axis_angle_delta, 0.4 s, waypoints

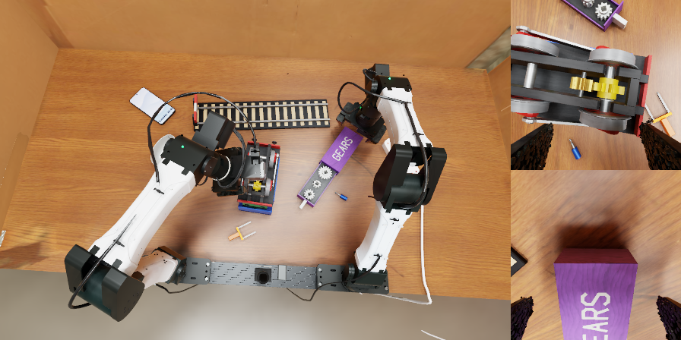R 442 -273 73, 2 0 -100, -55 -83 -1, 88. L 237 67 191, 7 -47 -88, -100 -7 -4, 62. Camera 28 31 901, 31 1 -95, 5 -100 1

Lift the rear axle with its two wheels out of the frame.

right position: 0.0 0.0 0.0; gripper: 8.9
left position: -0.4 1.4 -0.1; rotation: -0.41 -0.22 -0.89 9.1; gripper: 6.3
